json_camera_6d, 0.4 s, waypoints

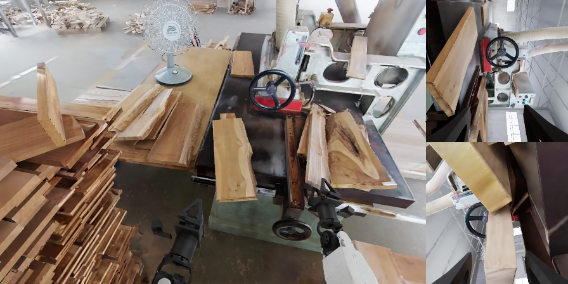R 407 163 801, 12 -73 67, -29 62 73, 51. L -41 191 615, 29 -66 70, 0 -73 -69, 51. Base. Head 0 44. Camera 724, 0 -72 -69
{"right": {"position": [0.407, 0.163, 0.801], "rotation": [0.949, 0.284, 0.141, -0.293, 0.617, 0.730], "gripper": 0.051}, "left": {"position": [-0.041, 0.191, 0.615], "rotation": [-0.958, -0.193, 0.210, -0.004, -0.728, -0.686], "gripper": 0.051}, "base": [0.000, 0.000, 0.000], "head": [-0.002, 0.764]}

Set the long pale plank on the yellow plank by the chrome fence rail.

{"right": {"position": [0.407, 0.156, 0.810], "rotation": [0.948, 0.286, 0.141, -0.295, 0.618, 0.728], "gripper": 0.052}, "left": {"position": [-0.041, 0.191, 0.615], "rotation": [-0.958, -0.194, 0.209, -0.003, -0.727, -0.687], "gripper": 0.053}, "base": [0.000, 0.000, 0.000], "head": [-0.002, 0.763]}
